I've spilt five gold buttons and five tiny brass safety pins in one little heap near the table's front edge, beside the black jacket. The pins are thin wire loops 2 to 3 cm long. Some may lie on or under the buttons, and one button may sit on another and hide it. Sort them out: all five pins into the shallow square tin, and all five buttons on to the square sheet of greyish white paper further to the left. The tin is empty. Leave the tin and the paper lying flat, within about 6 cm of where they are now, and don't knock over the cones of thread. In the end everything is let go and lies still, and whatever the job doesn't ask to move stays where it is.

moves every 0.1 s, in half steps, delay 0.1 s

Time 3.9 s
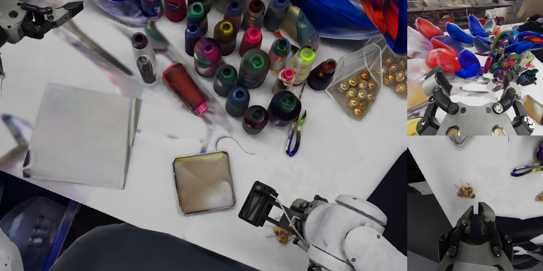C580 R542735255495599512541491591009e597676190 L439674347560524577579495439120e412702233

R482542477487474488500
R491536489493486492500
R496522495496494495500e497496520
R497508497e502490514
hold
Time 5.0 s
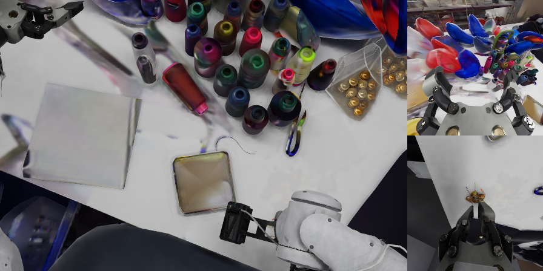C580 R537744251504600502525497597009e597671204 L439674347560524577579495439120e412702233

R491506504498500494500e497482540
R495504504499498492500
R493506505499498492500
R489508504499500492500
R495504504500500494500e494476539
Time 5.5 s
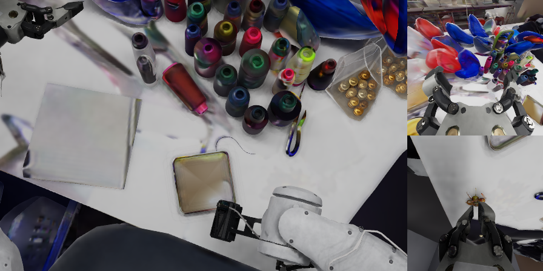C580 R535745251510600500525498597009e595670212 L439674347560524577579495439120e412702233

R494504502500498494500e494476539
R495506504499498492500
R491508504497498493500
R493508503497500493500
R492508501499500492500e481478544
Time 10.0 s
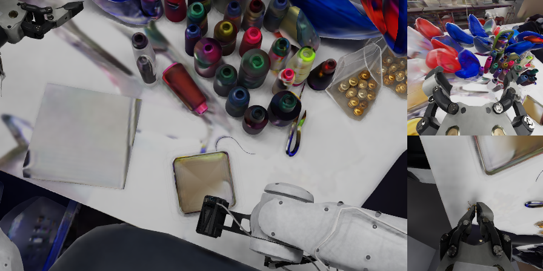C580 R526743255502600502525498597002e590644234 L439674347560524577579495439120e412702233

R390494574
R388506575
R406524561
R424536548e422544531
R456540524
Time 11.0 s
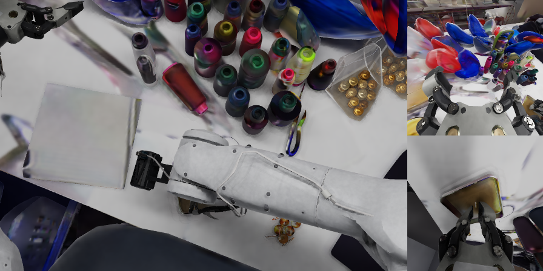C580 R498750275502600502524497597009e564654250 L439674347560524577579495439120e412702233

hold
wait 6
R509482494500496500500
R518464491500492500500
R556454479502476499500
R586454468503462501500
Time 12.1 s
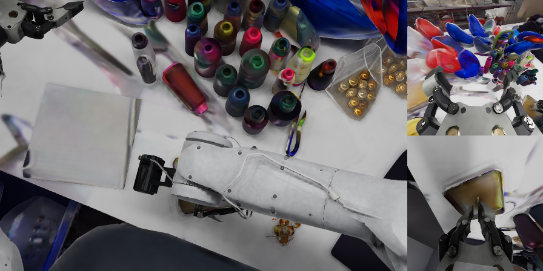C580 R502745272501600502515498599009e570650247 L439674347560524577579495439120e412702233

R616468456502456499513
R623480453500452500513
R624492450499452498508
R621498452501454497500e590486403
R601506455500460500500e575500407
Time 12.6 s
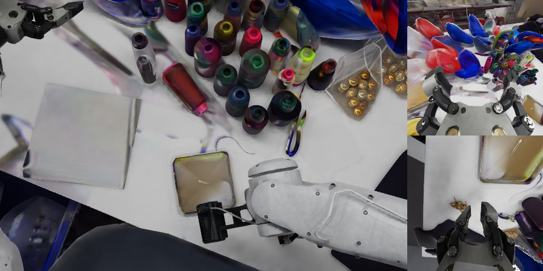C580 R529742261501600503475498597021e589640235 L439674347560524577579495439120e412702233

R581514461499470503500
R552518475500482500500
R533518485502490499500
R511510491
R504504494e500490504
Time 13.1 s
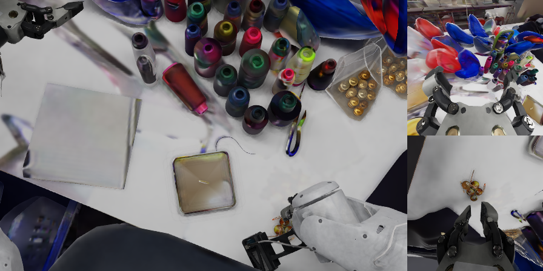C580 R545745255500600503455497589021e600640220 L439674347560524577579495439120e412702233

Re495490509
hold
hold
hold
R498510501491500516500
R496524500483500533500
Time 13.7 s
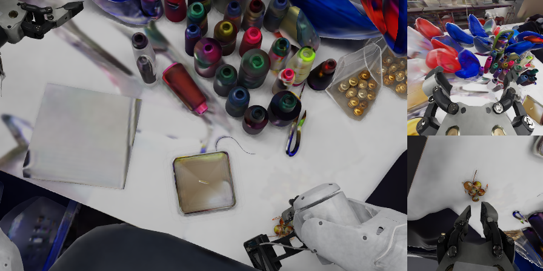C580 R544746254497600501454497589021e600639220 L439674347560524577579495439120e412702233

R508528503487504527500
R507526501490504517500e497494508
R503518501495502509500e490484523
R509514505
R505510502
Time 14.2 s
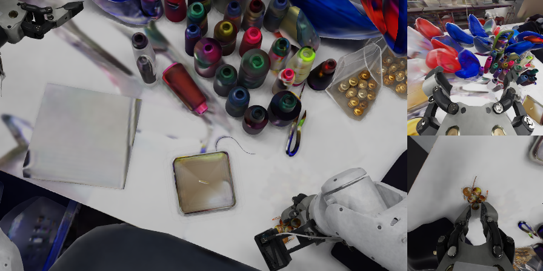C580 R544751254480598493456497590021e600640220 L439674347560524577579495439120e412702233

R503508501
R502506499500500500479e493488516
R502504499500500500479e493486514
R504502500499498498485
R503502501499500498485
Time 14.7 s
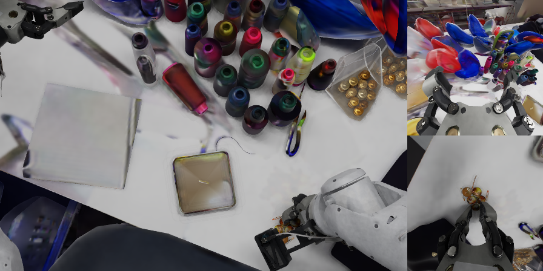C580 R544752254480598493455497589016e600638221 L439674347560524577579495439120e412702233

R503502501500500500485
R502492499
R502484499
R500464500
R498450501e499454498
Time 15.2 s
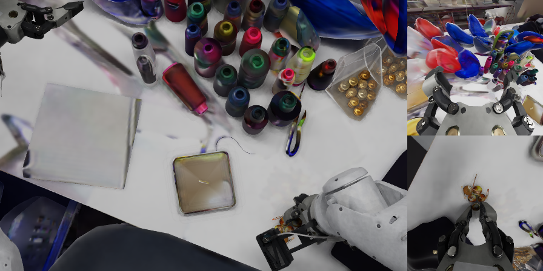C580 R545750254480598492455498589016e600637221 L439674347560524577579495439120e412702233

R497466503e497462503
R501488502
hold
R497498499
R496498500
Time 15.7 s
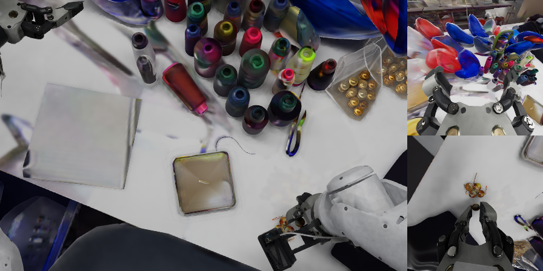C580 R545745254480598493455497590016e600632221 L439674347560524577579495439120e412702233

R497498499
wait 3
R481492507500504500490
R463486515500508500490
R424482531501516504490
R395486540500522506490
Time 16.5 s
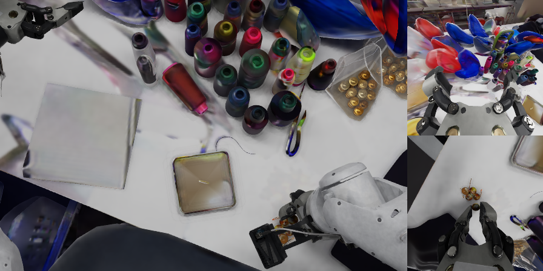C580 R537743257479598494463497593016e596632226 L439674347560524577579495439120e412702233

R376490546500522506490
R373494549500524504490
R370496548500526506490
R369498550500526506490
R369500548500526506490e428558552
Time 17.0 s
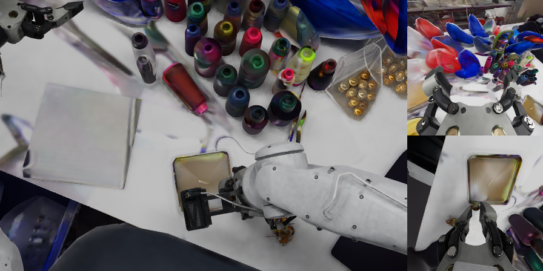C580 R509741268473596500484496599016e583637241 L439674347560524577579495439120e412702233

R367500549500526506490e425566543
R365504546497528508490
R366504547499528507490
R367508549500526506490
R365510546499526509490e396564516
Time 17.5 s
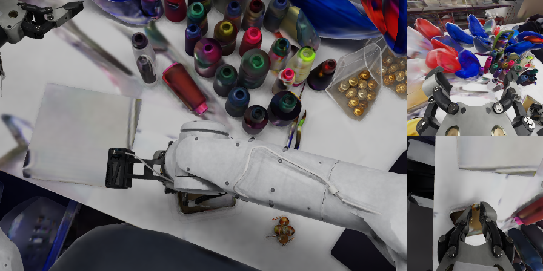C580 R476742281470595507509496599016e562649252 L439674347560524577579495439120e412702233

R370514546499528507490e394570504
R373518543499528507490
R391524535499522507490
R412528529498518505490
R445530520499514503490
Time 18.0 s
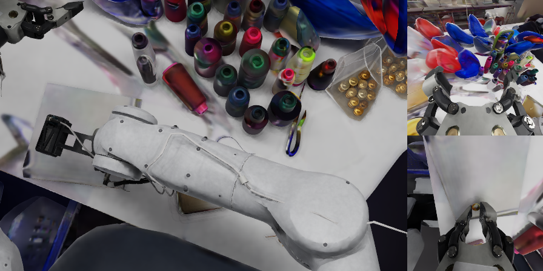C580 R445747293467593514532497595016e535662253 L439674347560524577579495439120e412702233

R469528508499508503490e459536480
R491522504500504500514e483532483
R495512498498502501507
R497504499
hold
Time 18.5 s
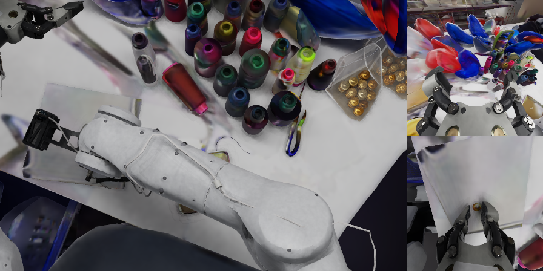C580 R441751294467593515535497594023e528667250 L439674347560524577579495439120e412702233

hold
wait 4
R512484493499498498500
R526470485
R567462469500490494500
R601464451499484487500
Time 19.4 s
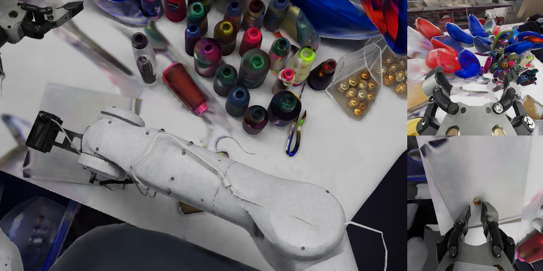C580 R445748291468594514533497594023e534666251 L439674347560524577579495439120e412702233

R619470443498482486486e616490494
R625478437498480486486e615494482
R625484435497482486492
R627486434498480486500
R629492435500480485500
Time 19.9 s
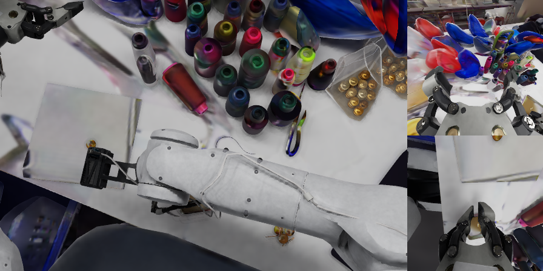C580 R475742276479597508517496598008e561662248 L439674347560524577579495439120e412702233

R631496434500480483500
R630500433498480484500e593478447
R630500433498482484500e591480437
R628504431498482486500
R627506434498482486500
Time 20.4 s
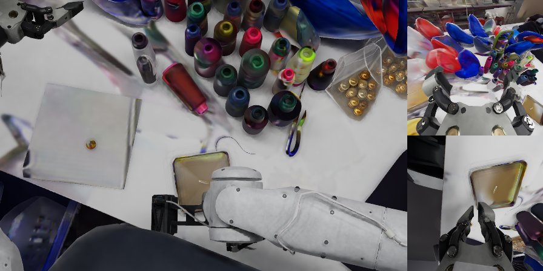C580 R510742258493600504496495600008e585655235 L439674347560524577579495439120e412702233

R611510443497486486500
R590512451497488488500
R559514465500492494500
R540516475499496496500
R518510486
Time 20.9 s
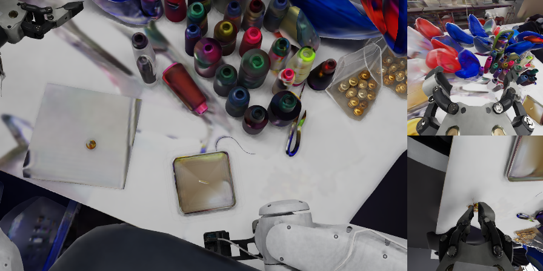C580 R530745248500600503486497599008e596651224 L439674347560524577579495439120e412702233

R506502493
hold
hold
R497514497501500482500
R495528498505500464500
R488532492503496469500
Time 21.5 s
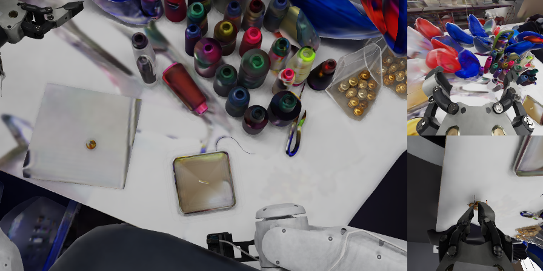C580 R532747248511599505487497599008e594652226 L439674347560524577579495439120e412702233

R490530491500498478500e442506560
R498524494500500489500e460484546
R503514501
R505508502
R503508501
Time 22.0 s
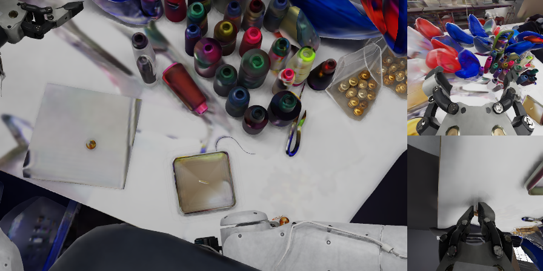C580 R530753247523597506485498599008e583653238 L439674347560524577579495439120e412702233

R502506499500500500492e487480516
R502504499500500500492e489480515
R505502496
R505502496
R505502496
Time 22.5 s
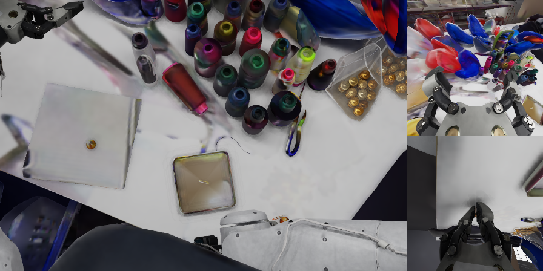C580 R529753248523597507485497599001e583650239 L439674347560524577579495439120e412702233

R505502496
R505494496
R503484497
R501470497496500512499
R500460500495500526499e547444468
R504466505497502529499e555448454
R508476503499502529499
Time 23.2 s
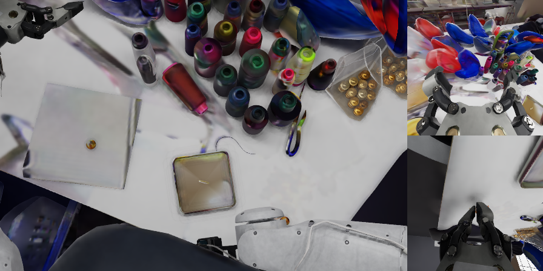C580 R529747247508600503484498599001e588645235 L439674347560524577579495439120e412702233

R507490501498502516499
R506496500
hold
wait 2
R486488514
R473478528
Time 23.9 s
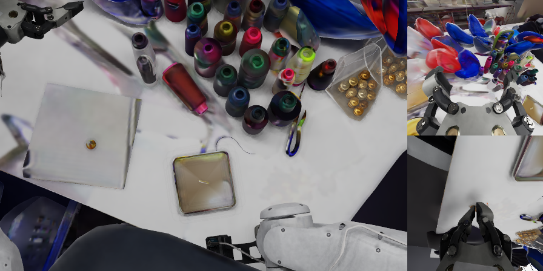C580 R530745247501600502485498599001e592642231 L439674347560524577579495439120e412702233

R439476563
R414480586
R398492599
R397504602e408542561
R411522585e415552545
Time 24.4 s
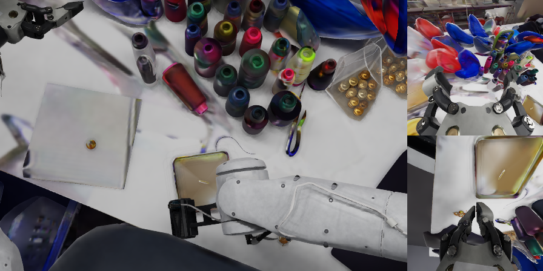C580 R510741268502600502485498599001e577644245 L439674347560524577579495439120e412702233

R423536565
R456540535
R477538518
R493526505500500500514
R499514498500500500508
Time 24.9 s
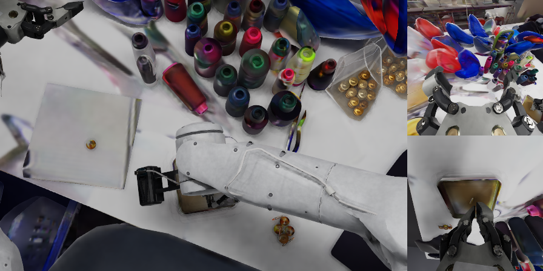C580 R499749277501600502485498599002e564652251 L439674347560524577579495439120e412702233

R500506500500500500505
R502504499
hold
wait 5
R509482494
R517462489500496500500
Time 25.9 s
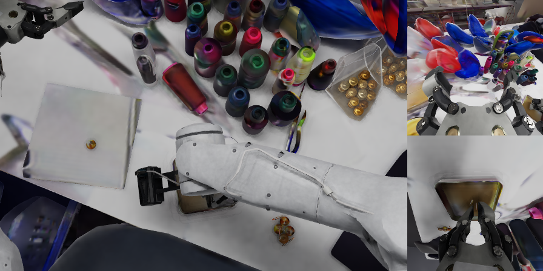C580 R499750277501600502485498599008e565652250 L439674347560524577579495439120e412702233

R555454469502490499500
R588456452502484499500
R615474437500480500500
R618488433500480500500e611488412
R604504437500484500500e592502411
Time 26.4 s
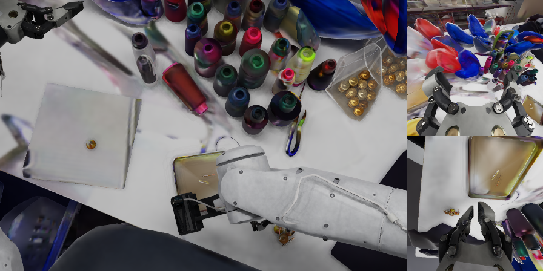C580 R518742266501600503472497596008e582644241 L439674347560524577579495439120e412702233

R582514446498488501500
R555518461498490501500
R535518480
R513510490
R504504494
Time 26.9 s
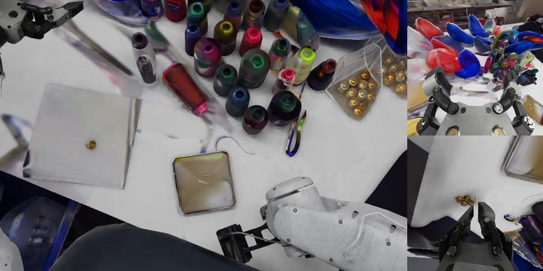C580 R534745256500600503464497593008e595645227 L439674347560524577579495439120e412702233

hold
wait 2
R497514499506498483500
R494528500514498464500
R486532493510498470500
R490530491505498481500
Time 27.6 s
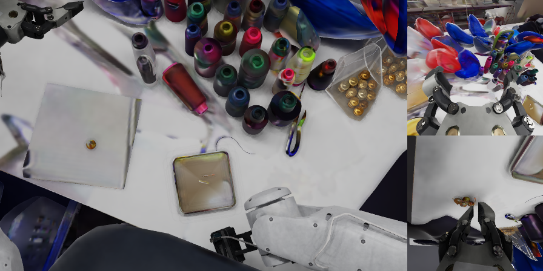C580 R534749256515598509463497593008e590648233 L439674347560524577579495439120e412702233

R499522496503500490500
R497516499
R501510504e487488516
R501508502e486482519
R504504505501500497492
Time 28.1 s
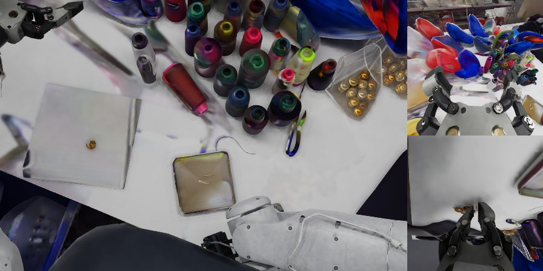C580 R532753255521597511463497593008e585651238 L439674347560524577579495439120e412702233

R505504502499500498492
R504502500
R504502500
R504502500
R504494500
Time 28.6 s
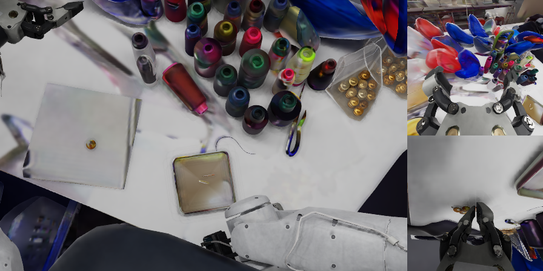C580 R532753256521597511462497592002e584649239 L439674347560524577579495439120e412702233

R504484500
R503470501496502512499
R500460504493502525499
R504464509492502527499
R504474509492502527499
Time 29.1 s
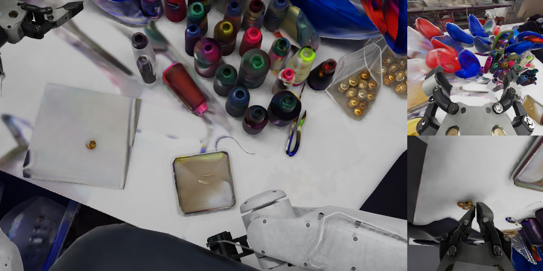C580 R533748255510599506462499593002e589645234 L439674347560524577579495439120e412702233

R506486509496502517499
R506494509
R501498508
R500498506
R500498506
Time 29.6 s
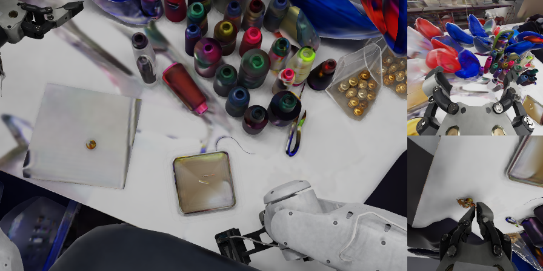C580 R533746255500600502463498593002e594642229 L439674347560524577579495439120e412702233

R500498506
R500498506
R501498504
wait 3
R485488506
R468478513500502500499
R428476531502506499499
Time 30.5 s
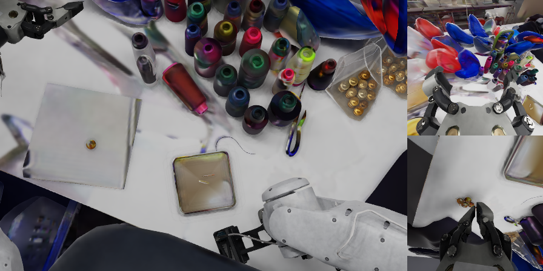C580 R531744256500600502464498593002e592642231 L439674347560524577579495439120e412702233

R401482544502510499499
R382496550501508502499
R379508548498510501499e407548563
R399526538498508501499e415556545
R416538527499506503499
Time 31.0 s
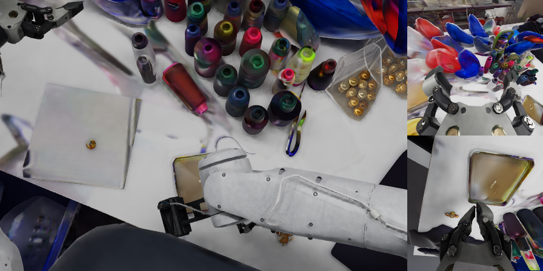C580 R507742268501600503472497596001e575647246 L439674347560524577579495439120e412702233

R456542513
R476536505
R494526500500502500514
R499516496500502500508
R500508496499500498505
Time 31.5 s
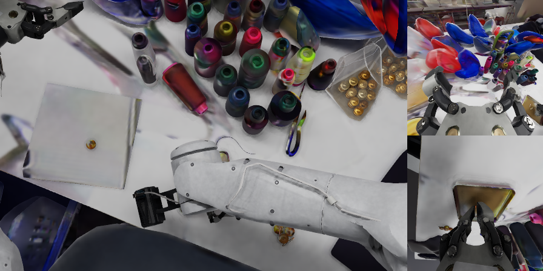C580 R498750271500600503474497597006e566654249 L439674347560524577579495439120e412702233

R500504496
R500502496
R502504495
R502504495
R501502497
